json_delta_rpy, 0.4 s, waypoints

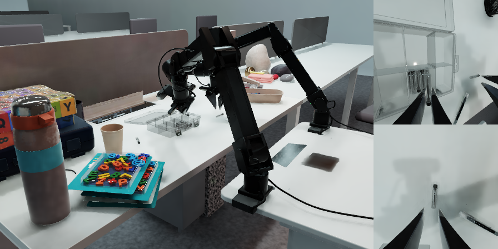R 402 -171 46, 1 -16 -99, -100 -2 -1, 22. L 439 22 65, 23 -45 -86, -5 -89 45, 8. Camera -282 964 465, 56 -75 -36, -80 -60 0

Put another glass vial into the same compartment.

{"right": {"position": {"x": -4.6, "y": -8.6, "z": -0.8}, "rotation": {"roll": -3.1, "pitch": 0.2, "yaw": -4.3}}, "left": {"position": {"x": -1.0, "y": -6.4, "z": 1.4}, "rotation": {"roll": -1.1, "pitch": -0.5, "yaw": 0.6}, "grip": 0.03}}
